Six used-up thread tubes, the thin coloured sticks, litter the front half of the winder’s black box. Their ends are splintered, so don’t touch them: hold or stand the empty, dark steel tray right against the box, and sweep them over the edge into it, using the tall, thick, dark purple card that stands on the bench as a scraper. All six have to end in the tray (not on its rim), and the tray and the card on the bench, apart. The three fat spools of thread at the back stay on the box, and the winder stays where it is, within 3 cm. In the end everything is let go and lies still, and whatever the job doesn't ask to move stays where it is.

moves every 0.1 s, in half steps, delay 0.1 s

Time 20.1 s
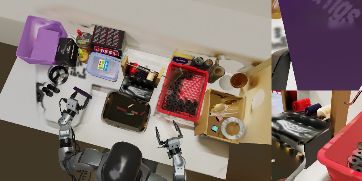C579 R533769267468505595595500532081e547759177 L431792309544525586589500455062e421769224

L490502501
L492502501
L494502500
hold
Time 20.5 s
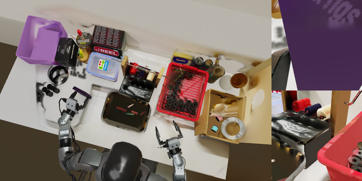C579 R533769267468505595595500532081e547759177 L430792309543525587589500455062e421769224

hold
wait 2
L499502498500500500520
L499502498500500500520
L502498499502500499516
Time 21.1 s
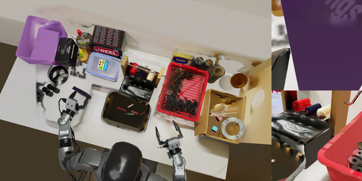C579 R533769267468505595595500532081e547759177 L429794309542527587590499457079e421769224

L505490502
L505492502
L505492502
L505494502
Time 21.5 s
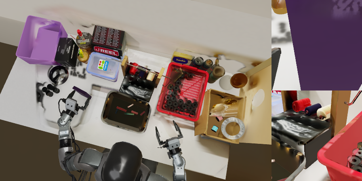C579 R533769267468505595595500532081e547759177 L429793309542526587590500457080e421769224

L499494490
L491492480
L477484457
L469478441
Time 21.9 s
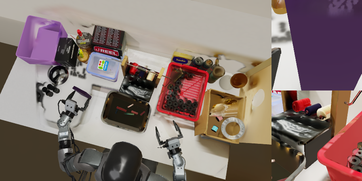C579 R533769267468505595595500532081e547759177 L428792306542527587590500456080e420768222

L473476446
L481476462
L490484482
L493492492
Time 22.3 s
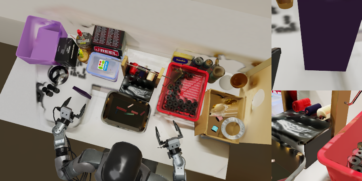C579 R533769267468505595595500532081e547759177 L424790298542526587590500456080e420765215

L497496499
hold
hold
L497502497
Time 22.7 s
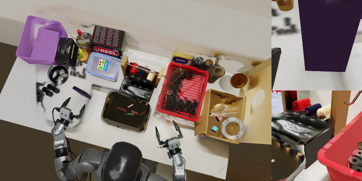C579 R533769267468505595595500532081e547759177 L424789297543525587590500456080e420765214

hold
hold
hold
hold
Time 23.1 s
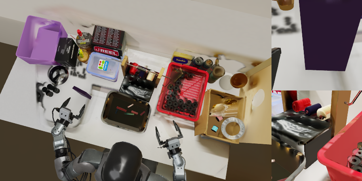C579 R533769267468505595595500532081e547759177 L424789297542525587590500456080e420765214

hold
hold
hold
hold
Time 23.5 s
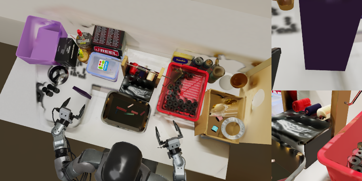C579 R533769267468505595595500532081e547759177 L424789297542525587590500456080e420765214

hold
hold
hold
hold
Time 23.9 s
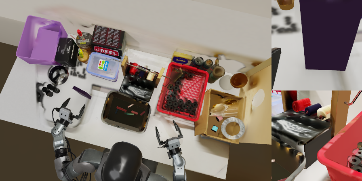C579 R533769267468505595595500532081e547759177 L424789297542525587590500456080e420765214

done
